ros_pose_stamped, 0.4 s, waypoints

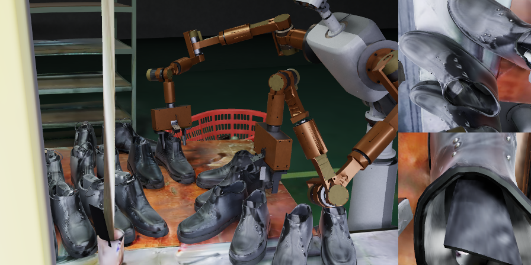R 561 -249 109, -3 17 -98, 98 21 1, 84. L 440 461 243, 5 0 -100, 0 -100 0, 84. Camera 955 1687 847, -24 -91 -33, -97 25 0
right_pose: {position: {x: 0.5607, y: -0.2494, z: 0.1093}, orientation: {x: -0.624, y: -0.776, z: -0.058, w: 0.067}}
right_gripper: {position: 0.0840}
left_pose: {position: {x: 0.4404, y: 0.4609, z: 0.2430}, orientation: {x: -1.000, y: 0.000, z: -0.024, w: 0.001}}
left_gripper: {position: 0.0838}

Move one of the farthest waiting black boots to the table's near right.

right_pose: {position: {x: 0.5606, y: -0.2573, z: 0.1822}, orientation: {x: -0.625, y: -0.776, z: -0.057, w: 0.065}}
left_pose: {position: {x: 0.4404, y: 0.4610, z: 0.2429}, orientation: {x: -1.000, y: 0.000, z: -0.023, w: 0.001}}
